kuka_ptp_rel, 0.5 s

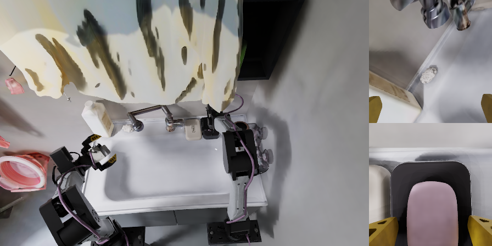R joints 5 122 83 -23 2 3, 499 -198 34, 47 -1 -88, 1 -100 1, 64. L joints 34 84 38 1 62 76, 341 284 150, 77 -55 -34, -63 -56 -53, 94. Camera -92 -38 985, 54 -2 -84, -5 -100 -1

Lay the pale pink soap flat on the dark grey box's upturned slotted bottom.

R: PTP_REL {A1 5.17, A2 -10.32, A3 -4.17, A4 -6.47, A5 2.51, A6 4.41}
R: GRIP(64.2)
L: GRIP(94.4)
